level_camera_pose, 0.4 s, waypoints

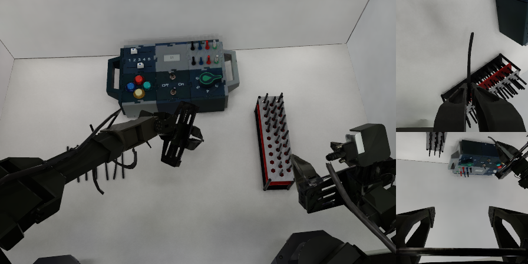R 188 545 218, -30 57 77, -95 -6 -32, 71. L -15 796 365, 47 85 25, 35 -44 83, 3. Camera 931, -2 90 43, 100 2 0
R547636304470557577405494468071 L496699341547585525535456583003

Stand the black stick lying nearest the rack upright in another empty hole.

R547636304470557577406494468071 L525684345559581504508489599000
